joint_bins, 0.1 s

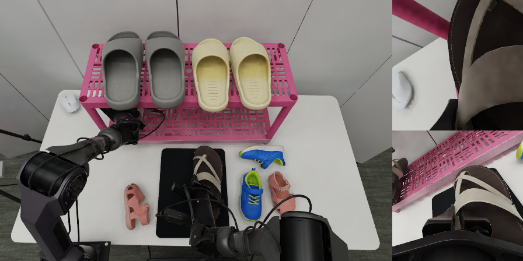R joints 81 110 -44 -84 53 -4, 223 -12 104, 82 10 -57, -20 -87 -44, 6. L joints -24 114 -64 80 38 -63, 467 254 128, 68 37 -63, -16 -77 -62, 4. Camera 2 -3 866, 46 -1 -89, 0 -100 1

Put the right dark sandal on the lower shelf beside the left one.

127 129 123 130 128 123 0 128 129 128 129 128 127 0
